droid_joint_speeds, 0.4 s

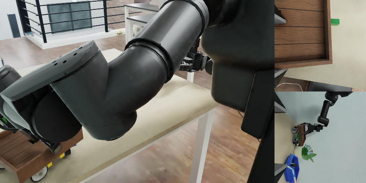R joints -18 -44 48 -80 -54 -31 67, 360 -100 166, 0 99 14, 100 1 -1, 97. L joints 50 63 37 -98 2 2 -70, 264 514 82, 11 -32 -94, -95 -30 -1, 85. Camera -322 627 551, 69 -54 -47, -62 -79 0

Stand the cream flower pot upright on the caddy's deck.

[0.00, 0.00, 0.00, 0.00, 0.00, 0.00, 0.00, 0.09, 0.00, 0.00, 0.02, 0.00, 0.01, 0.00, -0.02, 0.09]
